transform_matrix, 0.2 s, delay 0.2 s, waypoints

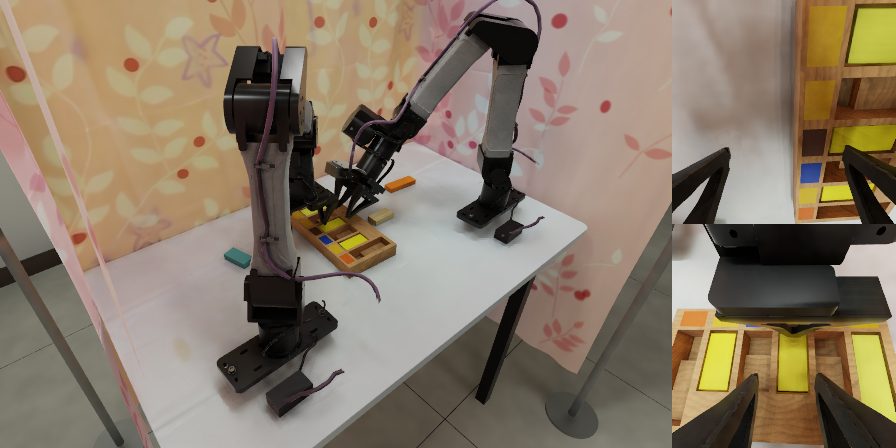R 198 -6 66, 2 71 -71, 100 -6 -3, 43. L 211 93 51, -1 -5 -100, -8 -100 5, 90. Camera -397 533 608, 61 -53 -59, -66 -75 0
right matrix: 0.061 0.998 0.016 0.198 0.705 -0.055 0.707 -0.006 0.707 -0.032 -0.707 0.066; gripper: 0.043
left matrix: 0.997 -0.078 -0.011 0.211 -0.078 -0.996 -0.053 0.093 -0.007 0.054 -0.999 0.051; gripper: 0.090

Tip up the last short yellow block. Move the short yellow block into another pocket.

right matrix: 0.065 0.997 0.047 0.205 0.717 -0.079 0.693 0.001 0.694 -0.011 -0.720 0.046
left matrix: 0.997 -0.077 -0.026 0.211 -0.078 -0.996 -0.038 0.093 -0.023 0.040 -0.999 0.040
